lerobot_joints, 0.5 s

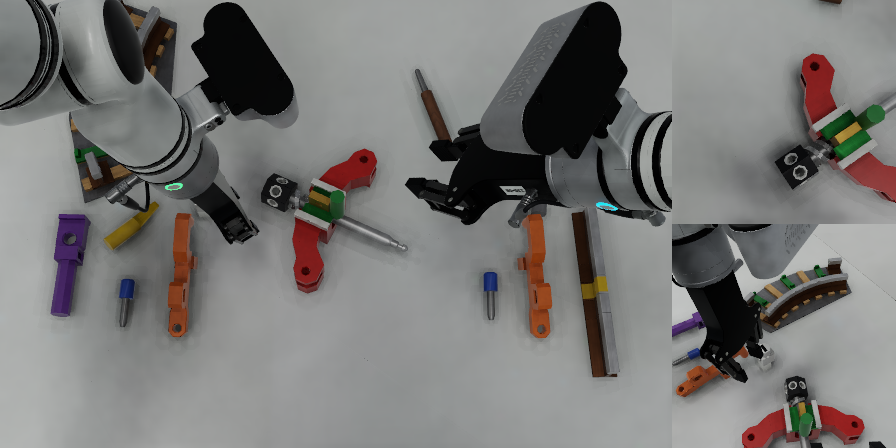R joints 83 53 -9 110 -10 -4 -66, 370 -68 228, 34 54 -77, 85 -53 0, 32. L joints -108 -90 45 -73 -25 -22 70, 379 108 110, 10 -16 -98, -86 -50 -1, 33. Camera 110 14 790, 35 0 -93, 0 -100 0
{"right_j1.pos": 83.0, "right_j2.pos": 53.5, "right_j3.pos": -8.5, "right_j4.pos": 109.5, "right_j5.pos": -10.4, "right_j6.pos": -4.5, "right_j7.pos": -66.1, "right_grip.pos": 51, "left_j1.pos": -108.1, "left_j2.pos": -89.7, "left_j3.pos": 45.0, "left_j4.pos": -73.0, "left_j5.pos": -24.9, "left_j6.pos": -22.4, "left_j7.pos": 69.6, "left_grip.pos": 52}

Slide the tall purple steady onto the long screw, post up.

{"right_j1.pos": 83.7, "right_j2.pos": 47.7, "right_j3.pos": -9.9, "right_j4.pos": 120.7, "right_j5.pos": -20.3, "right_j6.pos": -19.0, "right_j7.pos": -75.8, "right_grip.pos": 49, "left_j1.pos": -116.2, "left_j2.pos": -93.4, "left_j3.pos": 52.7, "left_j4.pos": -85.8, "left_j5.pos": -32.2, "left_j6.pos": -12.8, "left_j7.pos": 53.6, "left_grip.pos": 54}
